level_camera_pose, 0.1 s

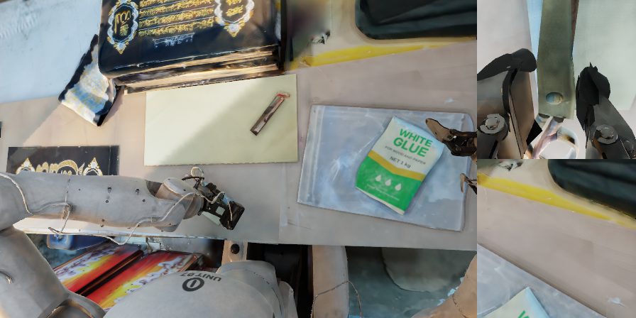R 248 581 148, -35 27 90, 93 -2 36, 120. L -325 768 -44, -1 100 -1, -50 -1 -87, 23. Camera 818, -30 95 9, 95 30 0
R562645287465527590593498536120 L419692239499600499450499413023

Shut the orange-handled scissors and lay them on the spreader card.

L421693237499600499452499412000
